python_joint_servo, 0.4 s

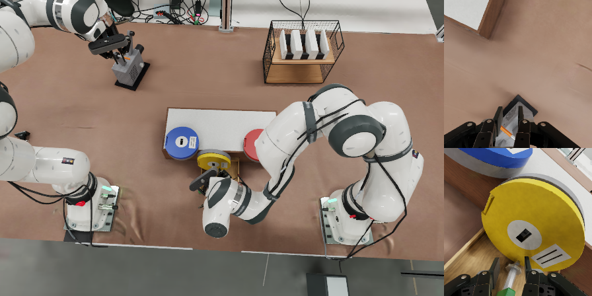R joints 54 37 44 -121 -81 104 110, 94 12 55, 74 2 -67, 45 -75 48, 39. L joints -1 -14 -12 -130 -3 117 142, 467 415 296, -1 0 -100, -44 90 0, 26. Camera -248 -16 1116, 40 1 -92, 5 -100 1
right.servo_j([0.945, 0.650, 0.775, -2.109, -1.409, 1.819, 1.911])
right.gripper.move(0.039)
left.servo_j([-0.020, -0.250, -0.218, -2.268, -0.048, 2.039, 2.484])
left.gripper.move(0.026)

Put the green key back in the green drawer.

right.servo_j([0.955, 0.638, 0.785, -2.105, -1.386, 1.802, 1.914])
right.gripper.move(0.038)
